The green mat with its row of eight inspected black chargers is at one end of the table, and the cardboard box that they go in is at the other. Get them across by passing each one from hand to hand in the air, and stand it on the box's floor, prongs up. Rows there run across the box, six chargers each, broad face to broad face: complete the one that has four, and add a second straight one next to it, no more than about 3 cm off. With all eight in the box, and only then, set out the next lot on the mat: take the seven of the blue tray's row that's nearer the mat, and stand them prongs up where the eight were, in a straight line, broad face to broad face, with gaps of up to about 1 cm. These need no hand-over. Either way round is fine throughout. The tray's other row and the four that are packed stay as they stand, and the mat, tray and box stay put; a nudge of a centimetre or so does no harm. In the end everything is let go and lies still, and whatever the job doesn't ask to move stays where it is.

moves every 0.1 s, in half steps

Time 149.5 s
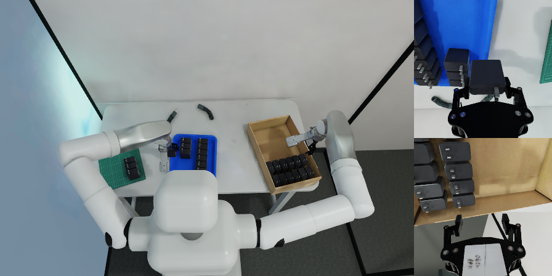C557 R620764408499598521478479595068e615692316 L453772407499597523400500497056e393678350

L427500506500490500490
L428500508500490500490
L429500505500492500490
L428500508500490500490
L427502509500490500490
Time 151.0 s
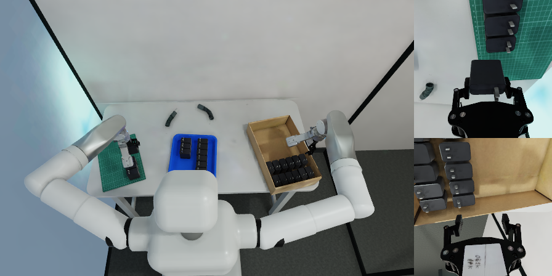C557 R620764408499598521478479595068e615692316 L406773412495597522403500475056e373686331

L473500502500494500490e492514494
L478500502500494500490e493514495
L484500503500494500490
L484498503500494500490
L484498503500494500490
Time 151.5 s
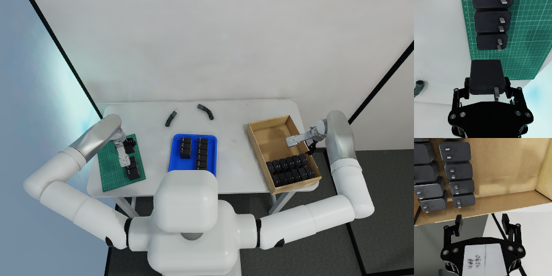C557 R620764408499598521478479595068e615692316 L400773413494597521404500470056e372688330

L483500501500492500490
L483500501500492500490
L487500500
L493500501
L496500498
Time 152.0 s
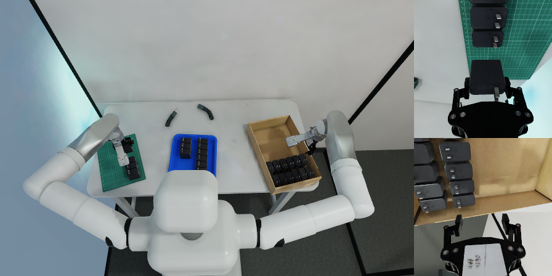C557 R620764408499598521478479595068e615692316 L398773413493597521406500467056e372688329

hold
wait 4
L500516500
L500534500
L500552497
L502560496
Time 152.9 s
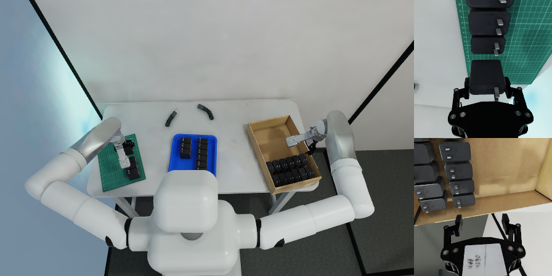C557 R620764408499598521478479595068e615692316 L398780413493597522406500467056e372690330

L501564494
L502562493
L501548494
L500534497e499522506
L500518500500500500514e498518501
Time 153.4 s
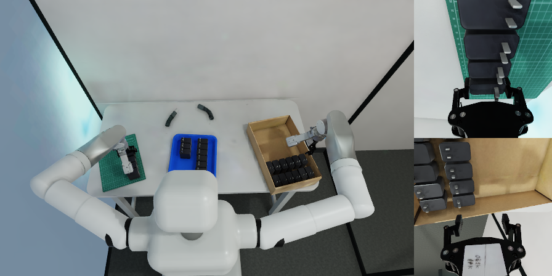C557 R620764408499598521478479595068e615692316 L398791412493598521406500467057e373694332

L500506500500500500514
L500500503500500500512
hold
L501478502
L501458502
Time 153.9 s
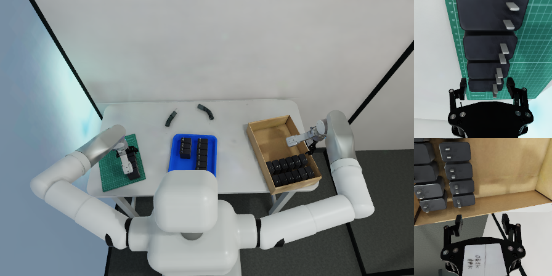C557 R620764408499598521478479595068e615692316 L398790412492598520406499467069e373694332

L512432505
L524420504
L546440508504504499500
L562466508503508500500
L572488502500510500500
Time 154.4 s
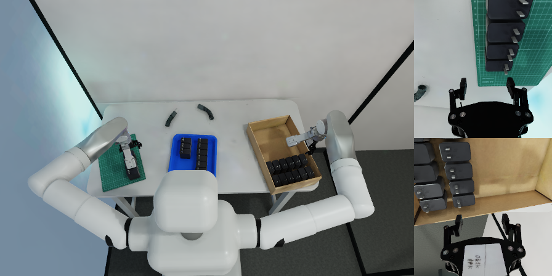C557 R620764408499598521478479595068e615692316 L407777412493598521405500469069e374690333

L572492505502510499500
L571500503500510500500
L572504502500510500500
L574504501500510500500
L571504501500510500500
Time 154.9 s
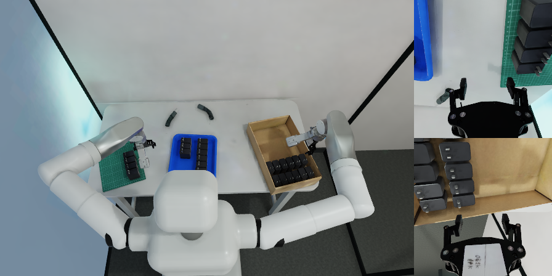C557 R620764408499598521478479595068e615692316 L425777413495597522403500477069e380688341

L571504501501512502500
L572506499500512500500
L574506501500510500500e541484536
L572504502500510500500e544482537
L568502503501510502500
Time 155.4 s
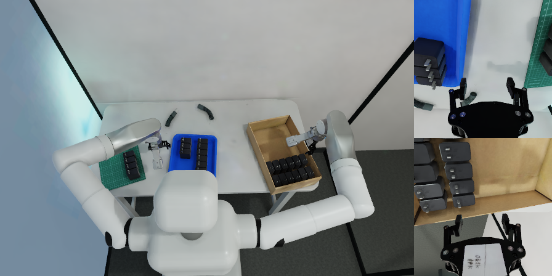C557 R620764408499598521478479595068e615692316 L443778413497597523401500486069e389686349

L568504503501510502500
L572506502500510500500
L571504503500510500500
L566504505500510500500
L558504504500508500500
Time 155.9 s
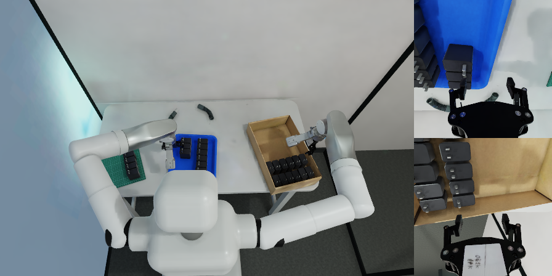C557 R620764408499598521478479595068e615692316 L460779414498597523400500494069e399685357

L543502501e534490516
L535502502500506500500e530486511
L528500505501508502500
L520502502
L517502502502506499500
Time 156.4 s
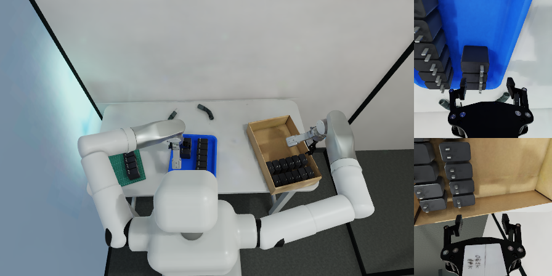C557 R620764408499598521478479595068e615692316 L467779414499597524400500499069e406684360

L517502502502506499500
L517502499500506500500
L518500500500506500500
L518500503500506500500
L518500503499506498500
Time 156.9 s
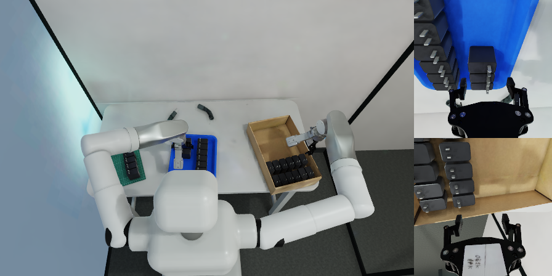C557 R620764408499598521478479595068e615692316 L471779414500597523400499504069e408684361

L514500501
L506500501
hold
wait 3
L504518505504502499500
L504538507507502499500
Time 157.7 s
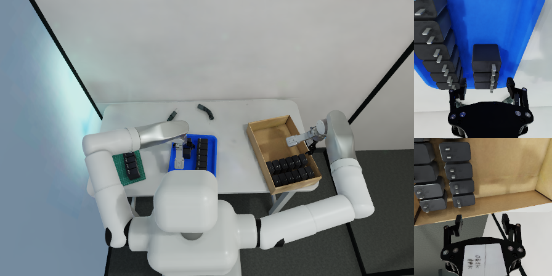C557 R620764408499598521478479595068e615692316 L472781416502597526400501506070e409685361

L499554498
L497558497
L497550500
L497540500
L497522500501500502473
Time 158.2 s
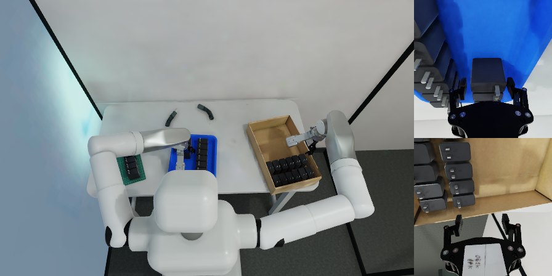C557 R620764408499598521478479595068e615692316 L473792416502596526400501506070e410691363

L497510500501500502473
L499504498500500500481
L500504497500500500487
L499482496498500501487
L499460496498498501487
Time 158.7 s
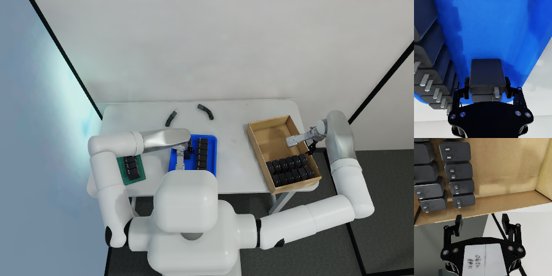C557 R620764408499598521478479595068e615692316 L472791415501597526400500506056e409690363

L496424498
L493404498
L473416505503496497490
L451440507
L434466505500494500490
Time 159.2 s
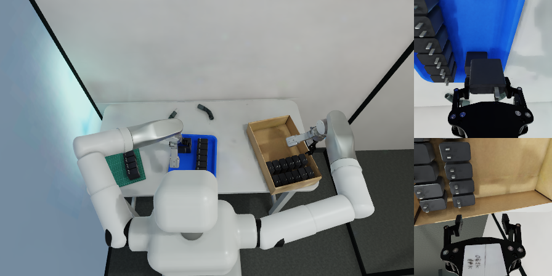C557 R620764408499598521478479595068e615692316 L465774415502596526400501503056e402682357

L430480506501490502490
L427494506501490502490
L428498508500490500490
L428500508498490501490
L428500508500492500490
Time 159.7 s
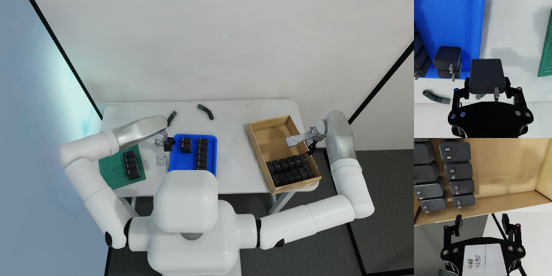C557 R620764408499598521478479595068e615692316 L448772416499597526400500496056e392681351

L427500509500490500490
L427500506500490500490
L428500508500490500490
L427500509500490500490
L427500509500490500490
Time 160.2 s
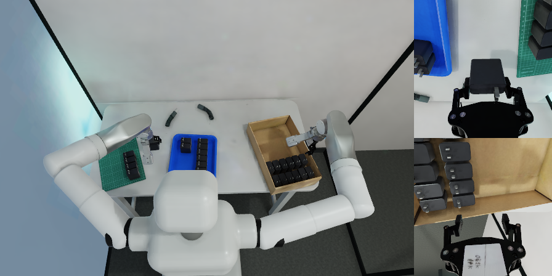C557 R620764408499598521478479595068e615692316 L432772418497597526401500489056e385683344

L425500508500490500490
L427500509500490500490
L427500509500490500490
L428500508501490502490
L427500506500490500490
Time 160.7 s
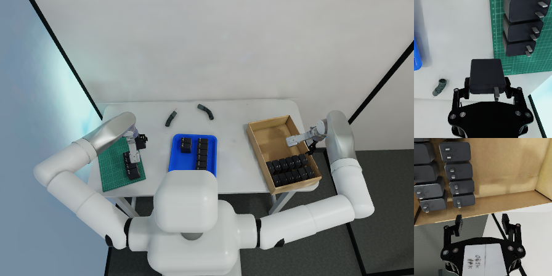C557 R620764408499598521478479595068e615692316 L413773420495597525402500481056e378685338

L433500507500490500490e481520480
L441500507500490500490e484518484
L463500505500494500490
L470498504500494500490
L471500503500492500490
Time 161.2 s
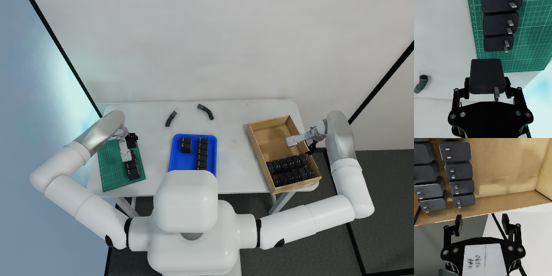C557 R620764408499598521478479595068e615692316 L401773421493597525403500475056e375688335

L478500502500494500490
L482502500500494500490
L482502500500494500490
L480502501500494500490
L480502501500494500490
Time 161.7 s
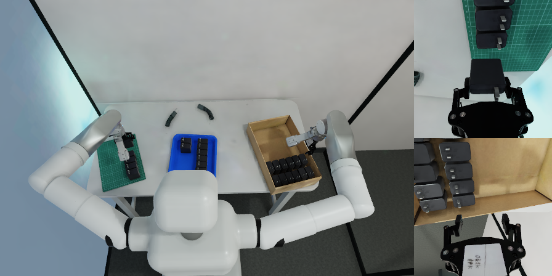C557 R620764408499598521478479595068e615692316 L397773422493597525404500470056e375688334

L482502500498492501490
L482502500498492501490
L488500502
L493500501
L494502499
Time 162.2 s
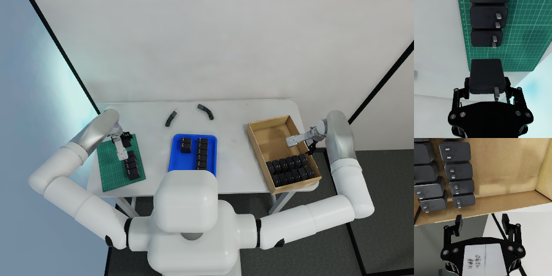C557 R620764408499598521478479595068e615692316 L395773422492597524406500467056e375688334

L497502500
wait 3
L498516501
L500532503
L502550499
L500560497
L502564493
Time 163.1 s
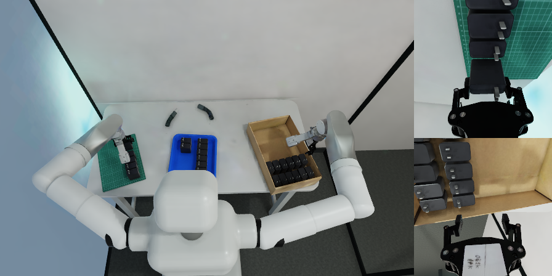C557 R620764408499598521478479595068e615692316 L395783422491597525406500467056e375691336

L501562492
L502548493
L501534494
L502516499499500498514
L500506500499500498514
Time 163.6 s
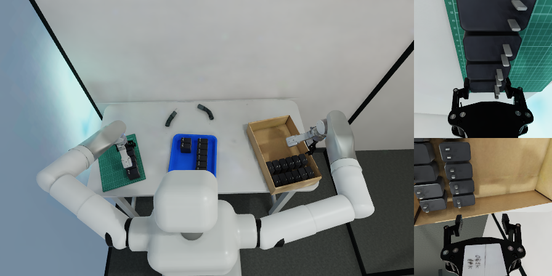C557 R620764408499598521478479595068e615692316 L395792421491597524406500466062e376694338

L501502502500502500512e499510498
Le497510497
L503478497
L502454499
L514430504
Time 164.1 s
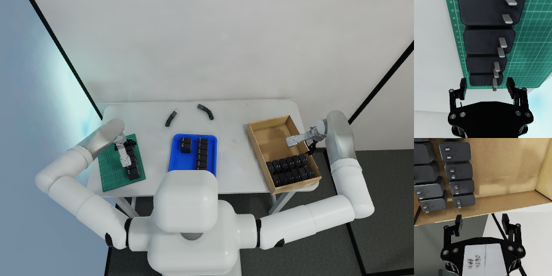C557 R620764408499598521478479595068e615692316 L395786421491597523406499467069e376693337

L529418504
L553440508502504499500
L566468507502508499500
L573488504503510500500
L576494504503510500500
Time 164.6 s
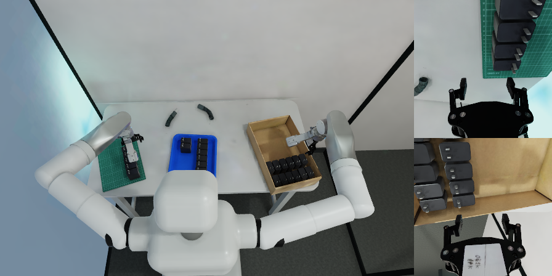C557 R620764408499598521478479595068e615692316 L408777422492597524405500470069e378689339

L578500503500512500500
L577502501500512500500
L577504501500510500500
L577504501500510500500
L577504501500512500500
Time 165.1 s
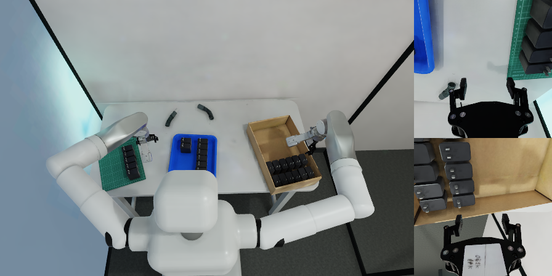C557 R620764408499598521478479595068e615692316 L427777422494597525402500478069e385688346

L577504501502512499500
L578504500502510499500
L578504500500510500500
L578504500500510500500
L576504504502510499500
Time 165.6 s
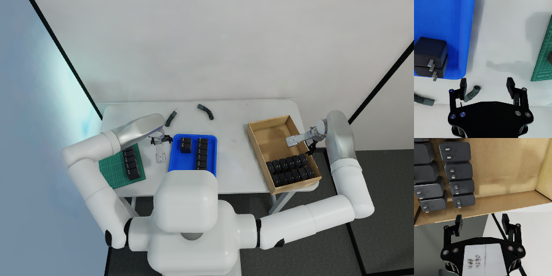C557 R620764408499598521478479595068e615692316 L445778422496597526401500487069e394688354

L575504502500510500500
L577502501500510500500
L572502502502510499500
L564502501502508499500
L547502500500506500500
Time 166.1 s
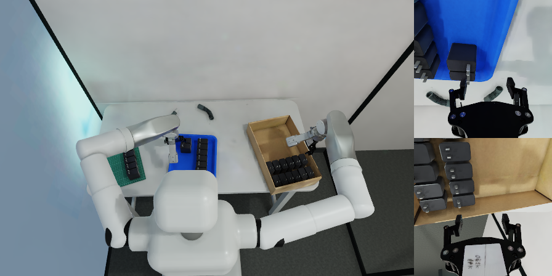C557 R620764408499598521478479595068e615692316 L462779423498596526400500494069e403688360

L540502501500508500500
L533502501502508499500
L527500501502506499500e518490506
L521500500500506500500e517488504
L517498502500506500500
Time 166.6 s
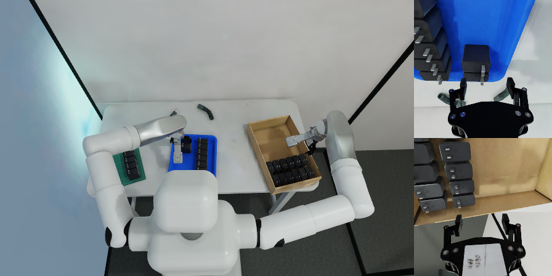C557 R620764408499598521478479595068e615692316 L468779423500596527400500499069e408687362

L517500502500506500500
L517500502502506499500
L518502500502508499500
L519502497500508500500
L516502497
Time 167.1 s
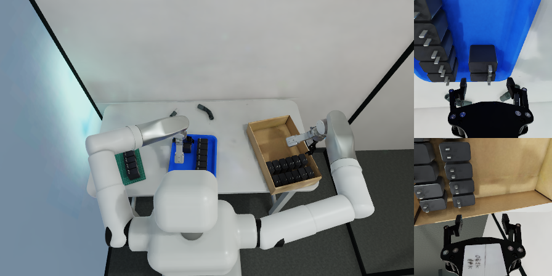C557 R620764408499598521478479595068e615692316 L471780423500596527400499504069e410687363

L510500499
L507500499
L506498501
L506498501
hold
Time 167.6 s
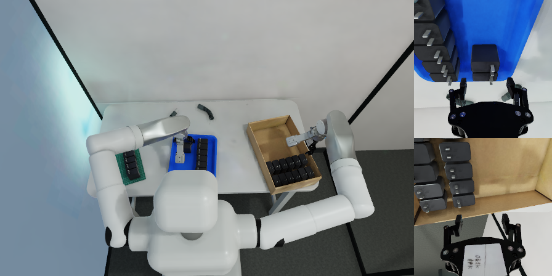C557 R620764408499598521478479595068e615692316 L472780423501596527400500505070e411687363

hold
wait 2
L501518504502500499500
L501536507504500499500
L500552503
L497558500501500502500
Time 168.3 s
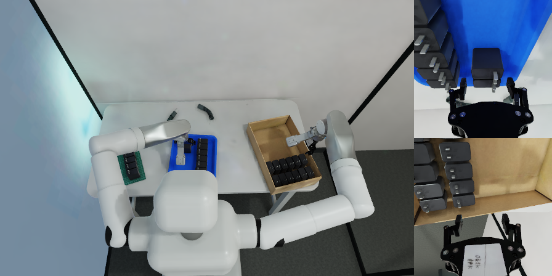C557 R620764408499598521478479595068e615692316 L473786425502595530400500505070e412691364

L497550500
L497542497
L499522498500500500473
L499510498500500500473
L500502500500500500481
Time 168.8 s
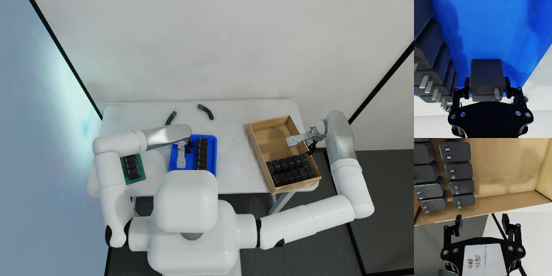C557 R620764408499598521478479595068e615692316 L473793425502595530400500506056e413694365

L499502498500500500487
L499480498500498500487
L499456496500498500487
L496420498
L490400498502498499490
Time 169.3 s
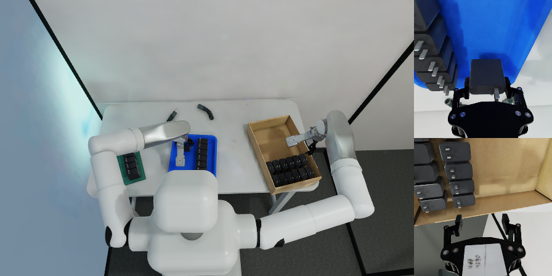C557 R620764408499598521478479595068e615692316 L472783423501596529400500504056e410689363

L467416504
L448442507502496499490
L433468507500492500490
L430482506500490500490
L426494505500490500490
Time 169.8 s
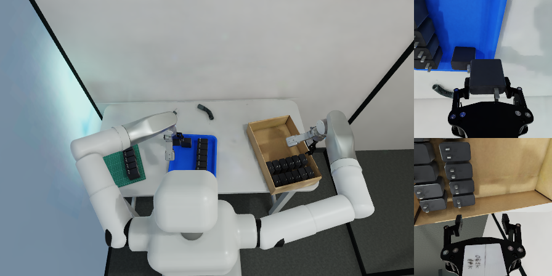C557 R620764408499598521478479595068e615692316 L458772424500596530400500499056e400684357

L424498506501492502490
L426500505500492500490
L427500506500492500490
L425500508500490500490
L427500506500490500490
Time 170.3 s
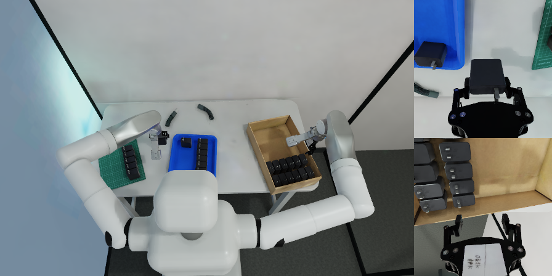C557 R620764408499598521478479595068e615692316 L440772426498595530400500492056e391685351

L425498508500490500490
L425498508500492500490
L425500508500492500490e468516474
L425500508500490500490e468518474
L427500506499490498490
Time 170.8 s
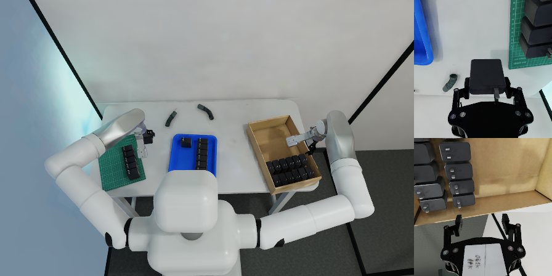C557 R620764408499598521478479595068e615692316 L421773428495596529401500485056e383687344

L428500508502490499490
L427500509502490499490
L426502505499490498490
L430500506500490500490
L441500505500492500490
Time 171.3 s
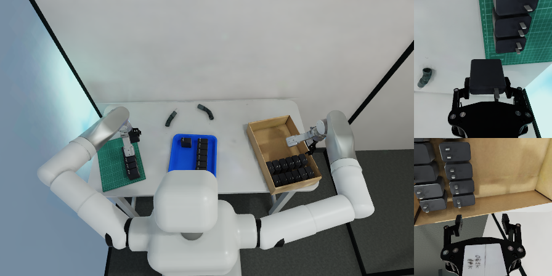C557 R620764408499598521478479595068e615692316 L404773429494596529403500477056e379689340

L460502502
L467502501500494500490
L470502502500492500490
L477500501500494500490
L482500500498494501490
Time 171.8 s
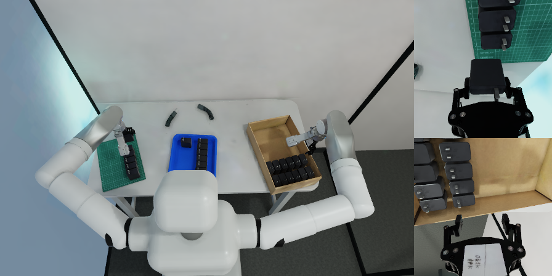C557 R620764408499598521478479595068e615692316 L397773430492595529404500473056e378689339

L482502500498494501490
L483502501500494500490
L484502500500494500490
L482500500500494500490
L482500500500494500490
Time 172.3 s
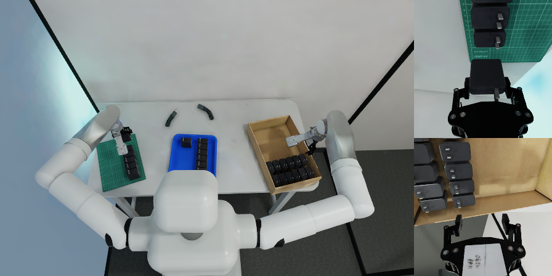C557 R620764408499598521478479595068e615692316 L393773430491596528405500468056e377690338

L487502500
L493502501
L496500498
L499500498
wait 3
L498516501
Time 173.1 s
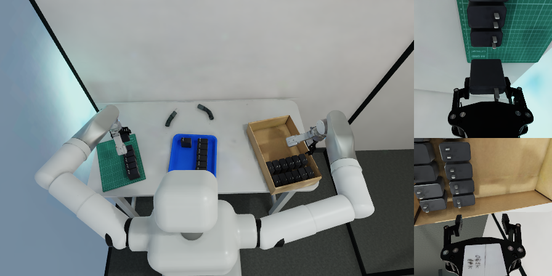C557 R620764408499598521478479595068e615692316 L392773430490596528406500467056e377690339

L500532503497500500490
L499552498
L500560497
L499564493
L502564493
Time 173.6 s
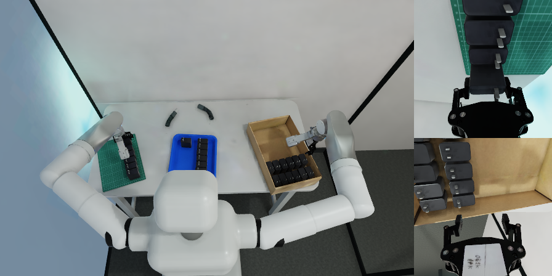C557 R620764408499598521478479595068e615692316 L392786430491596527406500467056e378694341

L501550494
L499536496
L500516500500500500514
L500508500500500500514
L500502500500500500512
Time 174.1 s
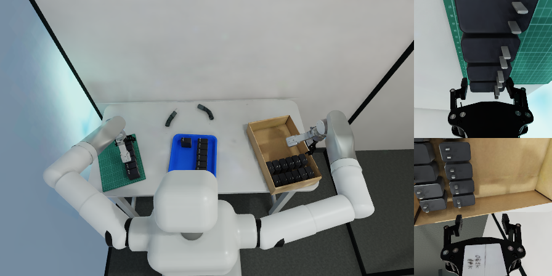C557 R620764408499598521478479595068e615692316 L392792430491596527406500467066e379696342

hold
L500480500
L500458500
L513432503
L527420504
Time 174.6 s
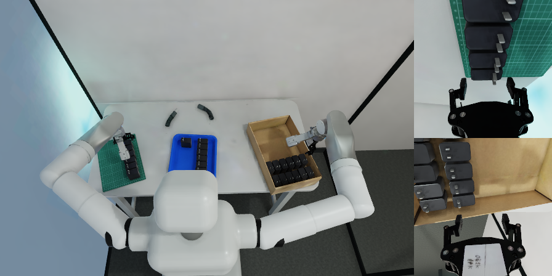C557 R620764408499598521478479595068e615692316 L393783429490596526406499467069e379693341

L549440506502504499500
L563466507503506500500e508498509
L573486504503508500500e512504514
L578496503500510497500
L574502501499510498500
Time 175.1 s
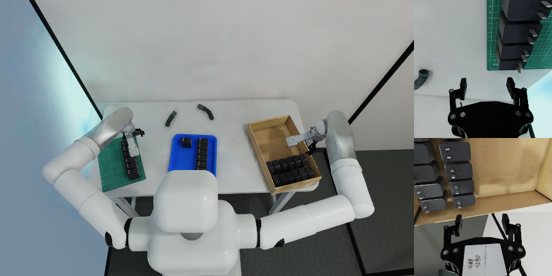C557 R620764408499598521478479595068e615692316 L408776430492596527404500472069e381691343

L572504502500510500500
L574504501500510500500
L577504501500510500500
L575504502500510500500
L574504501500510500500
